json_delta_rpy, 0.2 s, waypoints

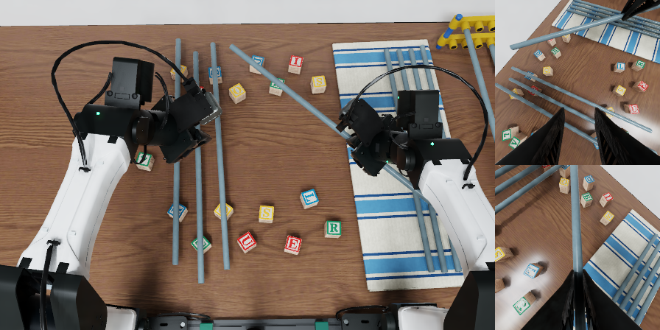R 360 -183 148, 47 36 -81, 72 -68 12, 12. L 356 115 211, 32 -55 -77, -88 -47 -3, 39. Camera 17 31 925, 35 0 -94, -1 -100 0

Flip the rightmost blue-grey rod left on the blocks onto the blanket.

{"right": {"position": {"x": -6.9, "y": -38.8, "z": 2.5}, "rotation": {"roll": 1.8, "pitch": 1.7, "yaw": -14.0}, "grip": 0.00}, "left": {"position": {"x": -19.7, "y": 6.7, "z": -14.8}, "rotation": {"roll": -1.0, "pitch": 3.5, "yaw": 15.1}, "grip": 0.31}}
